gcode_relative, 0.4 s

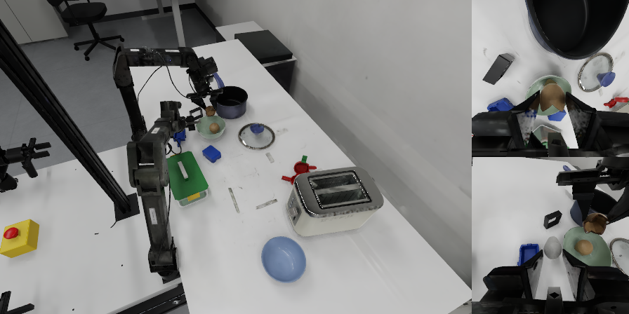R 221 222 86, 43 64 -64, 89 -41 19, 34. L 342 254 109, 20 -22 -96, 77 -56 29, 48. Camera 123 -568 798, 24 58 -78, 92 -39 0

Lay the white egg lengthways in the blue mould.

T1 G91 G1 X-33.2 Y5.7 Z-15.4 A6.0 B1.7 C5.0 S0.0
T2 G91 G1 X-21.3 Y-25.5 Z-2.6 A3.3 B5.4 C-0.8 S4.6
